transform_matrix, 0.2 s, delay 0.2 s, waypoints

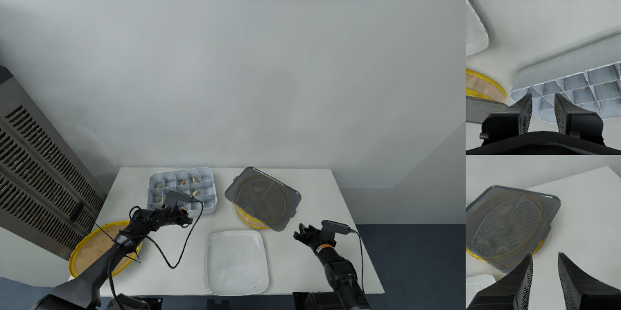R 229 -291 166, 81 1 -58, -13 -97 -20, 27. L 295 178 156, 49 -25 -83, 35 93 -7, 28. Camera -82 17 897, 68 -4 -73, -3 -100 3
right matrix: 0.566 -0.129 0.814 0.229 -0.239 -0.971 0.013 -0.291 0.789 -0.201 -0.580 0.166; gripper: 0.027
left matrix: -0.797 0.348 0.494 0.295 0.256 0.935 -0.247 0.178 -0.547 -0.070 -0.834 0.156; gripper: 0.028

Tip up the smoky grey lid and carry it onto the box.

right matrix: 0.611 -0.203 0.765 0.247 -0.315 -0.949 0.000 -0.291 0.726 -0.241 -0.644 0.164
left matrix: -0.816 0.394 0.423 0.337 0.280 0.910 -0.307 0.136 -0.505 -0.133 -0.853 0.157
